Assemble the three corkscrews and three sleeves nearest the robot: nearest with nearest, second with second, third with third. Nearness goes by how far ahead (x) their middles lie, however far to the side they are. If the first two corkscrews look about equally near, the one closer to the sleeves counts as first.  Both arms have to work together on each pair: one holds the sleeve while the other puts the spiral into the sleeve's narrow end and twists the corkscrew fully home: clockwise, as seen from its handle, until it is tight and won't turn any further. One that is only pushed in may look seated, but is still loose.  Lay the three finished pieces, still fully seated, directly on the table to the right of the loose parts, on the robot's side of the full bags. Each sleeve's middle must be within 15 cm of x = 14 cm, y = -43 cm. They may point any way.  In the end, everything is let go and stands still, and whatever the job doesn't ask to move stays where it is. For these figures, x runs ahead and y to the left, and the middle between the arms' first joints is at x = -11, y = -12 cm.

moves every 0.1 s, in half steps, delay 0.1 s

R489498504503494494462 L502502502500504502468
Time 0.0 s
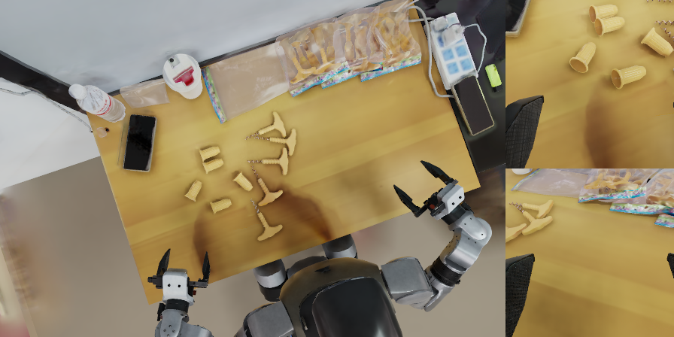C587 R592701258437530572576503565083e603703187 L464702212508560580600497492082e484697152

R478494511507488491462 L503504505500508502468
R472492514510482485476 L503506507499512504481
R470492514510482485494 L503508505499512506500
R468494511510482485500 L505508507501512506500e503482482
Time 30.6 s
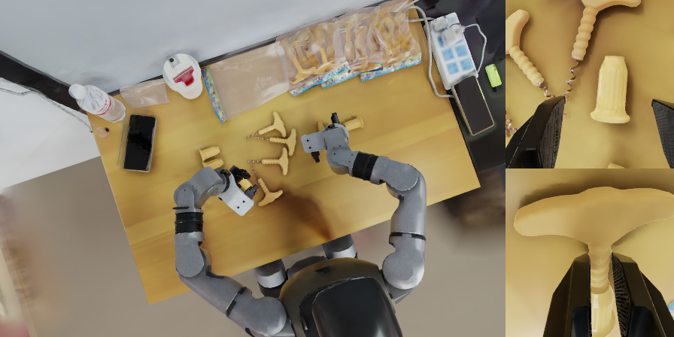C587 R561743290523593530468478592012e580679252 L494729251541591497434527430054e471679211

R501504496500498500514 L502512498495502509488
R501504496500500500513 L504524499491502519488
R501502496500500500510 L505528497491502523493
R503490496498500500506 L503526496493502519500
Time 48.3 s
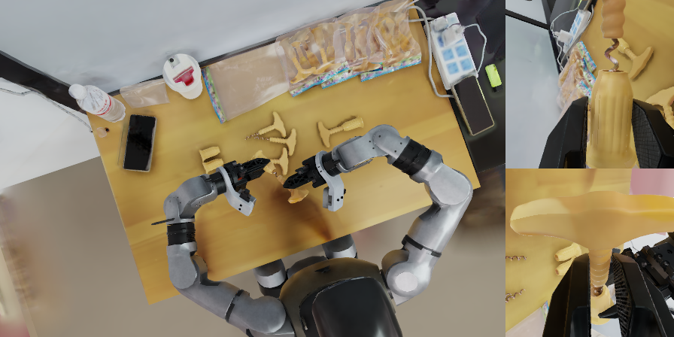C587 R519691250431564466440423478012e588653250 L510696262588534534486586451024e467679206

R495504507 L505500497
R495504507 L505500495
R495504507 L505498495
R495504507 L505498495
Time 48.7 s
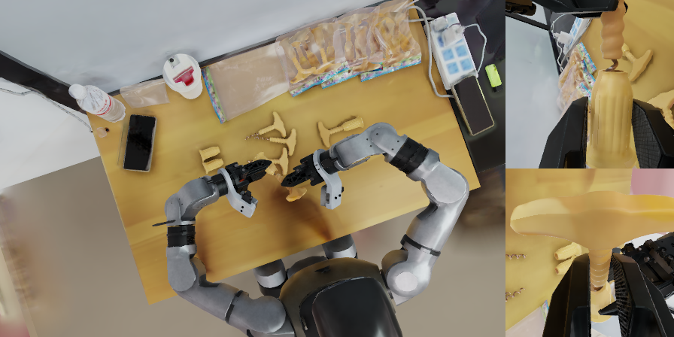C587 R518691251431564466440423479012e587654251 L511696261588534534486586451024e467679205

R495504507 L507498495
R495504507 L505498495
R493504509 L507498495
R495502507 L507498497
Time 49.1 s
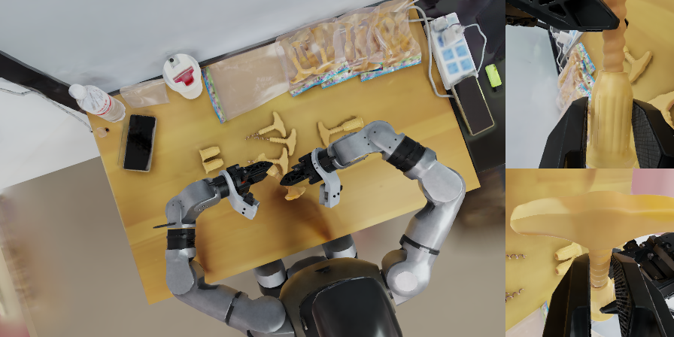C587 R517692251432564465440423478012e586654251 L512695260587535535486585450024e466678203

R495500505 L507498497
R493500505 L507498497
R493500505492504511490 L507496497509500491490
R493498503481508519490 L507496497516498484490
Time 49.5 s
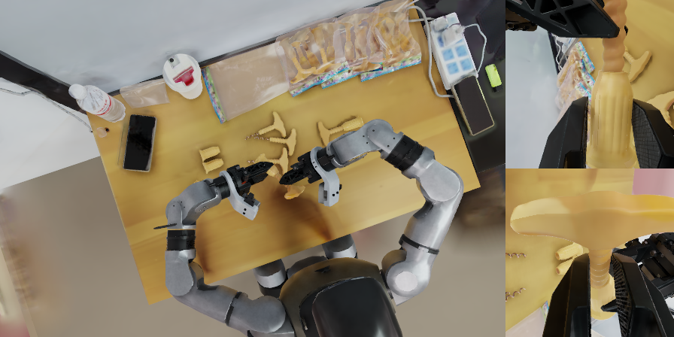C587 R517692252431563464440423479012e585655251 L512696260587534536487586450024e466679203

R495496503476510527490 L509492495523496479490
R495492503476510529490 L509488497528496478490
R495492503476510529490 L509486497528496478490
R495492503476512529490 L509486497528496478490
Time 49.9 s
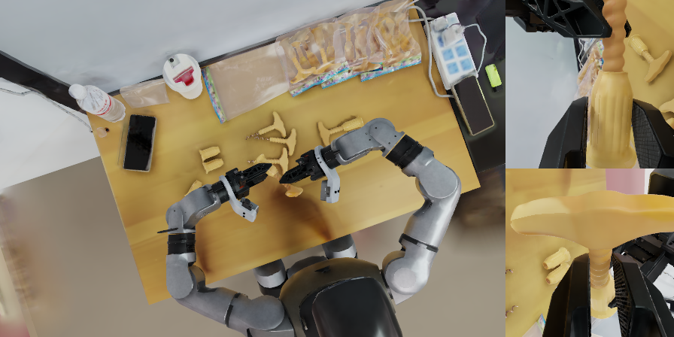C587 R517693252421547460451413495012e588661252 L512696260588520543499591459024e466683200

R495492503476512529490e514544498 L507486497528496478490
R498494502476510529490e513546496 L507488497528496478490
R496492501476510529490 L507486497528496478490
R496492501476508527490 L505486497528496478490
